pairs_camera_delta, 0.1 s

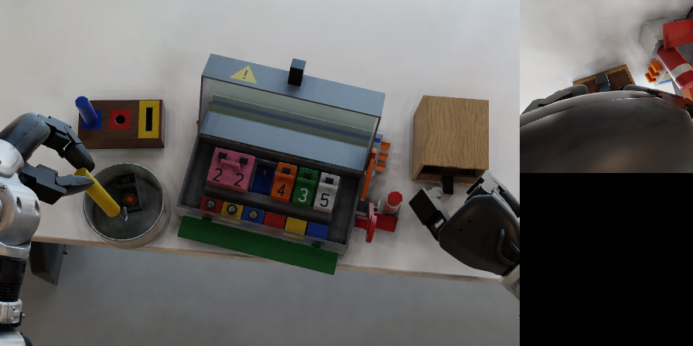R 237 30 1001, -11 -34 93, -93 -28 -22, 36, tips -30 59 135, -30 99 127, -56 38 53. L -199 5 926, 80 32 50, -14 -72 68, 15, tips 28 72 126, 28 93 123, 58 42 50. Camera 1020, 0 -30 -95

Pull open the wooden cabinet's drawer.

R: position x=+0 y=+0 z=+0 rotation rx=+0.1 ry=+0.0 rz=+0.0 grip=+6 thumb thumb_x=+0 thumb_y=+0 thumb_z=+0 index index_x=+0 index_y=-1 index_z=+0 | L: position x=+5 y=+9 z=-24 rotation rx=+9.2 ry=-3.1 rz=-2.1 grip=-15 thumb thumb_x=+0 thumb_y=+0 thumb_z=+0 index index_x=+0 index_y=+0 index_z=+0 middle middle_x=+0 middle_y=+0 middle_z=+0
